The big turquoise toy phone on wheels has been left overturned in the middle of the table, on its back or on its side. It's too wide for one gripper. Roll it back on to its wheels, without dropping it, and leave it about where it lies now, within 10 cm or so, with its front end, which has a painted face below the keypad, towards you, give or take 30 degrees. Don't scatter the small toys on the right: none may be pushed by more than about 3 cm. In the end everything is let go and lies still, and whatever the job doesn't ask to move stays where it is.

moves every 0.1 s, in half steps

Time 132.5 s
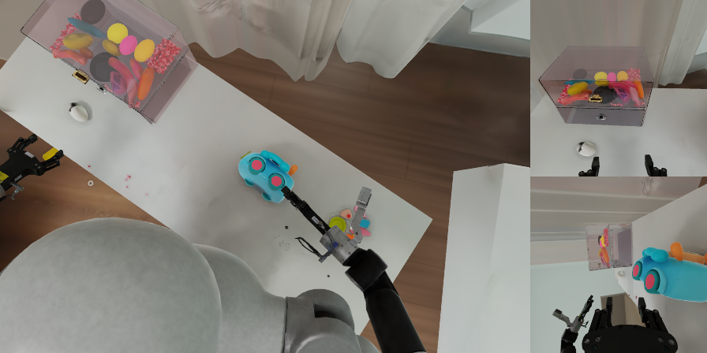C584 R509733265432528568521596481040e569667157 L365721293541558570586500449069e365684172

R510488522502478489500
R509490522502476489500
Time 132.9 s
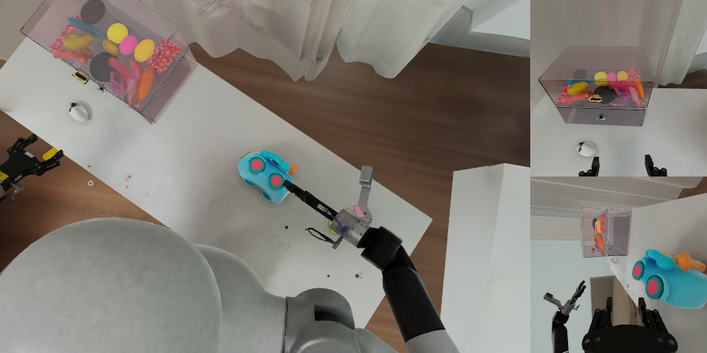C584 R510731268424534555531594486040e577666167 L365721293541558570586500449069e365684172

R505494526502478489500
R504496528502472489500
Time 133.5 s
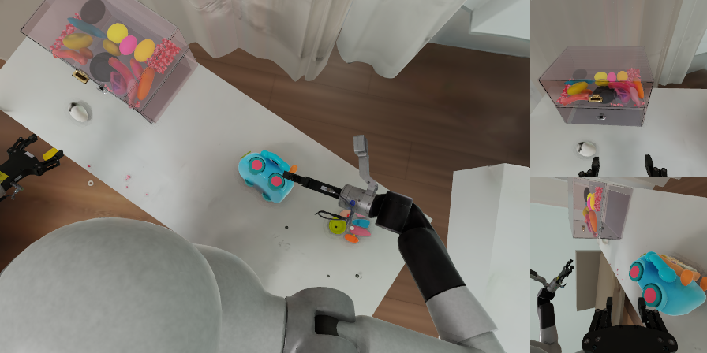C584 R511731274416543534544590496040e586663187 L365721293541558570586500449069e365684172

R503498531505478490500
R499502530502472489500
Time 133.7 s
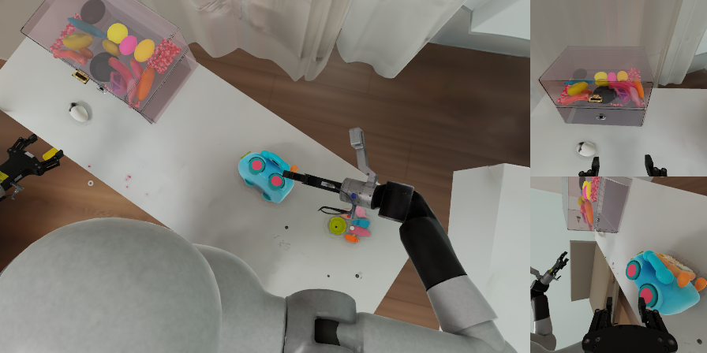C584 R511733275415547525548588499040e587665191 L365721293541558570586500449069e365684172

R502492538505480492500
R499490541508480493500
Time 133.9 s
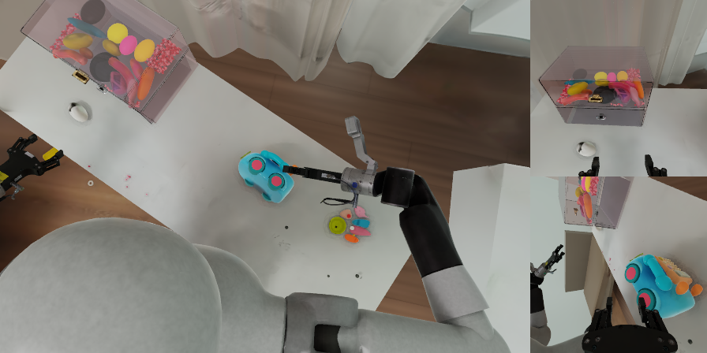C584 R511733278415550519551586504040e585672195 L365721293541558570586500449069e365684172

R497504531504472488500
R493494533504482494500e495524553
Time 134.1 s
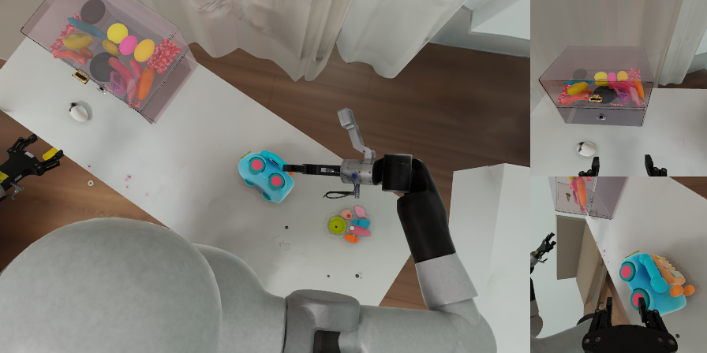C584 R511734280416553511554584510040e584677199 L365721293541558570586500449069e365684172

R491494533504480494500e497510561
R500510528503472486500
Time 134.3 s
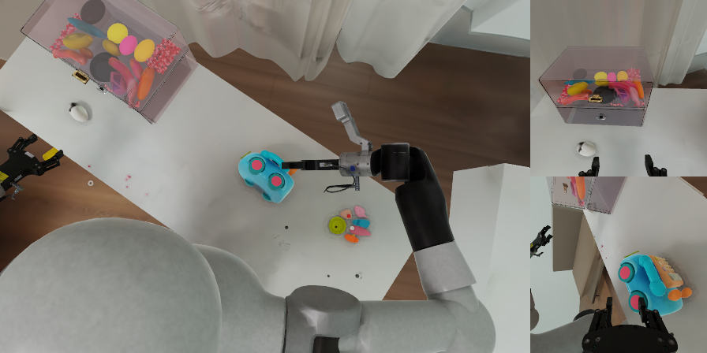C584 R511735282417556504556582514040e583678205 L365721293541558570586500449069e365684172

R494498530503480492500
R494500528503480492500e502478568
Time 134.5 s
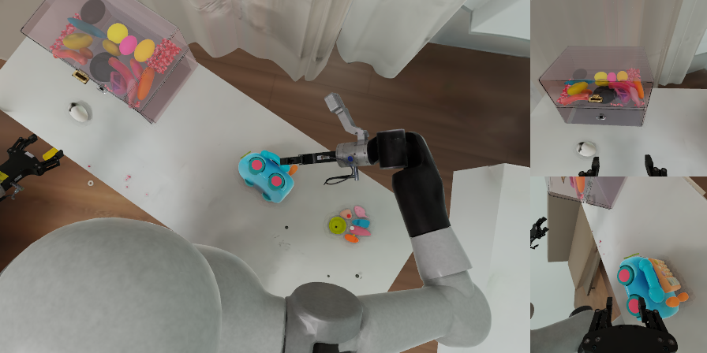C584 R510736284418558498556580519040e583678212 L365721293541558570586500449069e365684172

R498512524504472488500
R499502526505480490500
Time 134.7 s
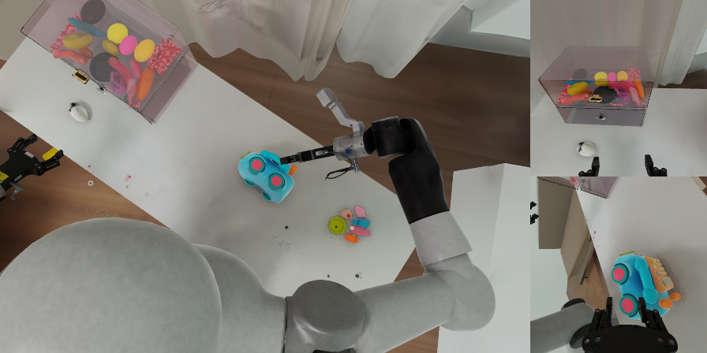C584 R510738286422561491558578525040e582676219 L365721293541558570586500449069e365684172

R494502524502482493500e491480561
R496512519500476489500e487478567
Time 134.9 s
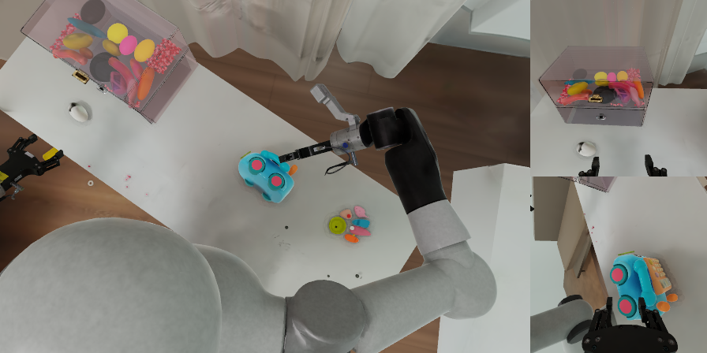C584 R509739287424564485558576529040e581674225 L365721293541558570586500449069e365684172

R496508523502478489500
R494504519503480492500
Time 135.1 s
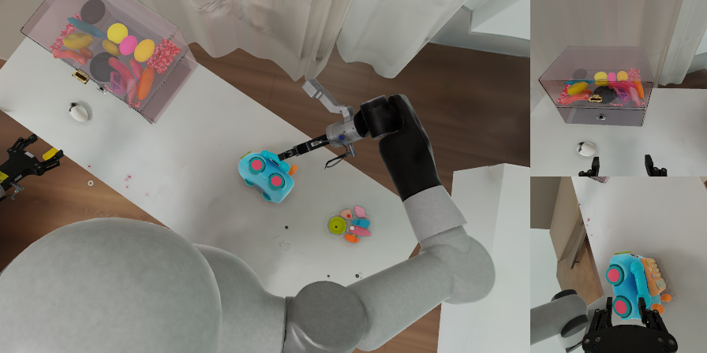C584 R509740288428567479558574534040e580673231 L365721293541558570586500449069e365684172

R495508515502480493500
R494508513502482493500
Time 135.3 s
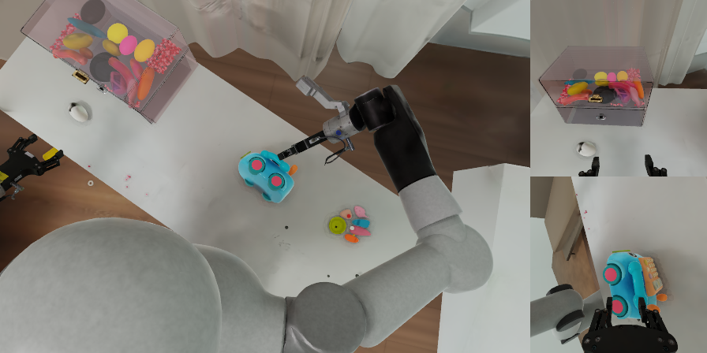C584 R509741289432568474558572538040e578672236 L365721293541558570586500449069e365684172

R496508512502484493500e485468546
R497508510502486493500e487464544
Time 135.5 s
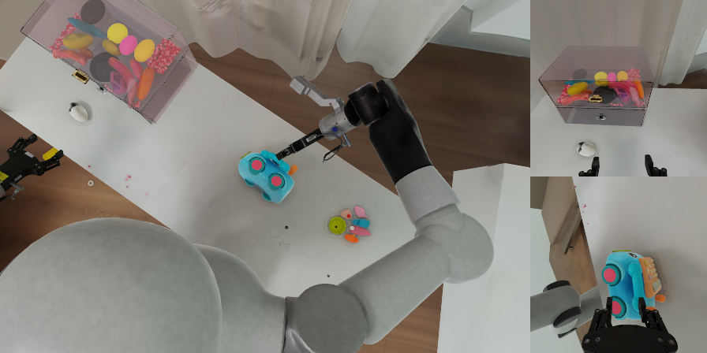C584 R508743290435570471557571541040e576669240 L365721293541558570586500449069e365684172

R502508512503486490500
R499506509502486495500
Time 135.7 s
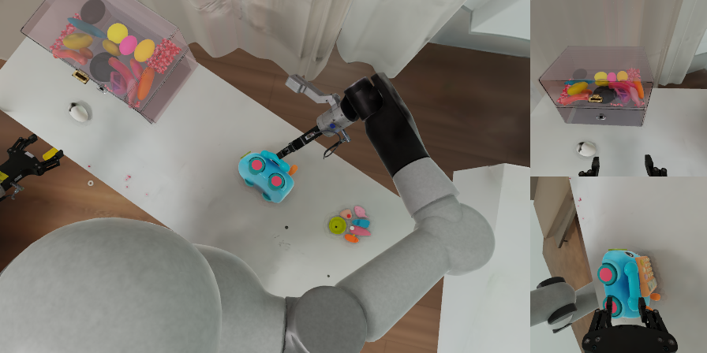C584 R508744291438572468557569545040e575667244 L365721293541558570586500449069e365684172

R497506508500488496500
R498506505500490496500e485474529
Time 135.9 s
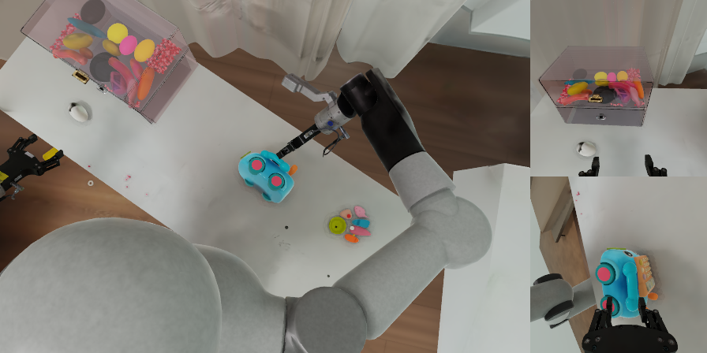C584 R508744291440572465556569547040e573666246 L365721293541558570586500449069e365684172

R498506505500490496500e485470529
R505504507502492495500
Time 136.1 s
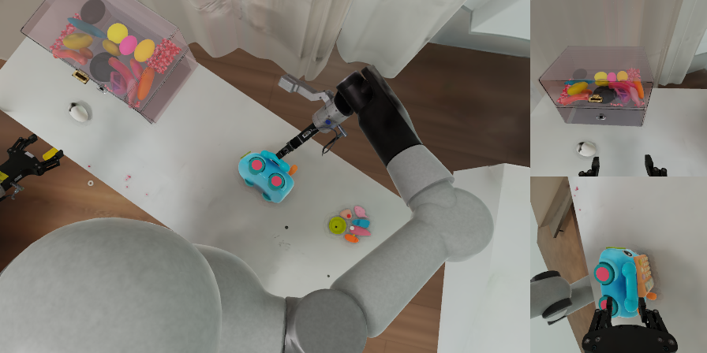C584 R508745291443573463555568549040e572663249 L365721293541558570586500449069e365684172

R500502504501494497500
R501506502500492496500
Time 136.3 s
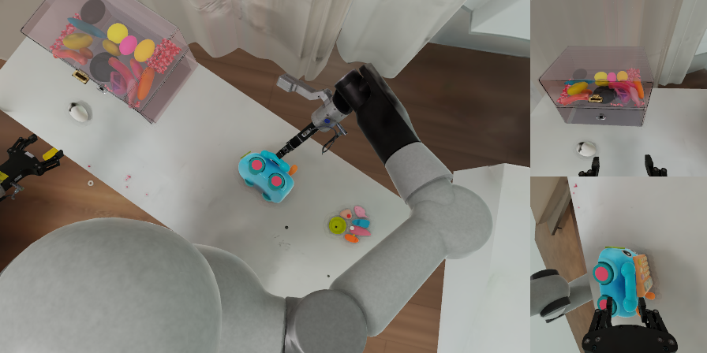C584 R508746291444574462555567550040e571663250 L365721293541558570586500449069e365684172

R499506503500490496500e481474529
R497506503500490496500e479470529
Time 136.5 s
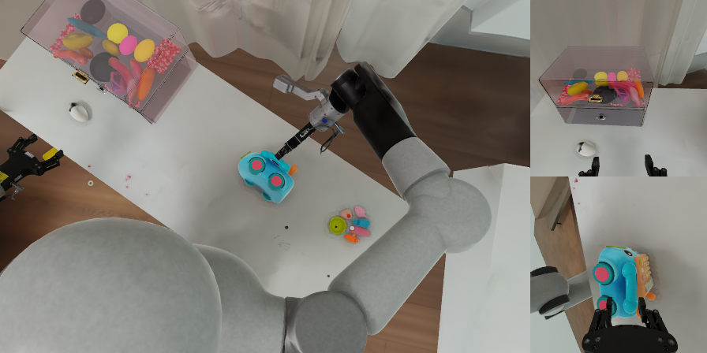C584 R508747291446574460554567552040e569661253 L365721293541558570586500449069e365684172

R505508507502490493500
R500506504502490495500
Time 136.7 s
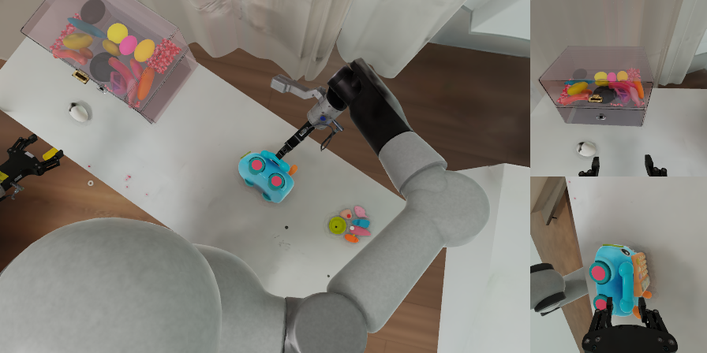C584 R508748291450576459553565554040e567659255 L365721293541558570586500449069e365684172

R499506503500490496500
R499504503501492497500e481480522
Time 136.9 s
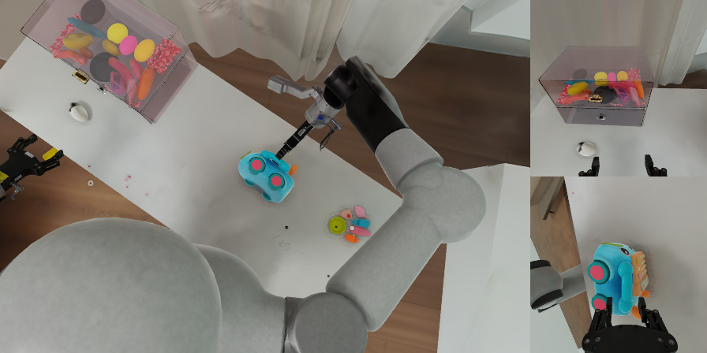C584 R508748291451576457552565556040e566658257 L365721293541558570586500449069e365684172

Re489480515
R506500504
